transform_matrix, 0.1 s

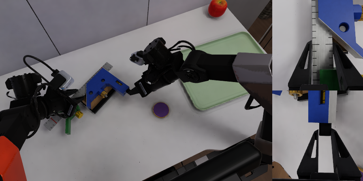R 344 -8 84, 23 64 -74, 39 -75 -53, 18. L 408 162 81, 34 -64 -69, -88 -47 0, 30. Camera 91 90 687, 38 -17 -91, -40 -92 0
right matrix: 0.889 0.393 0.233 0.344 0.167 -0.754 0.635 -0.008 0.426 -0.526 -0.736 0.084; gripper: 0.018
left matrix: 0.323 -0.884 0.338 0.408 -0.614 -0.467 -0.637 0.162 0.721 -0.002 -0.693 0.081; gripper: 0.030

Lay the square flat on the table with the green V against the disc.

right matrix: 0.919 0.345 0.190 0.345 0.099 -0.669 0.736 -0.009 0.381 -0.658 -0.650 0.084; gripper: 0.001
left matrix: 0.321 -0.885 0.339 0.408 -0.614 -0.466 -0.637 0.162 0.721 -0.004 -0.693 0.081; gripper: 0.000
